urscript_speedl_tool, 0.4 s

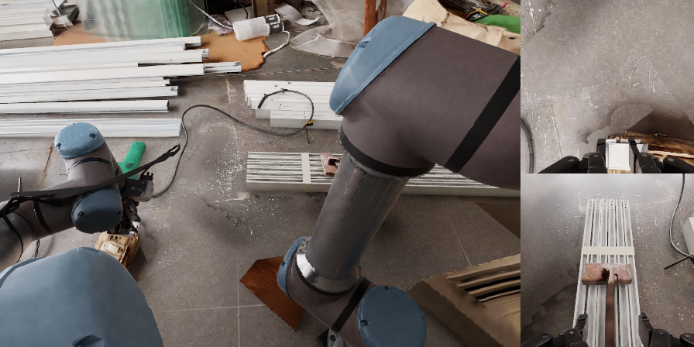R 303 675 616, -50 87 1, 2 0 100, 56. L -317 739 404, 1 100 0, -6 0 -100, 25. Camera 819, 0 79 61, 100 0 0

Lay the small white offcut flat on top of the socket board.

speedl(in_tool([0.000, 0.000, 0.000, 0.00, 0.00, 0.00]), a=5) # right
rq_move(93) # right
speedl(in_tool([-0.036, 0.026, -0.001, 0.00, 0.00, 0.00]), a=5) # left
rq_move(254) # left
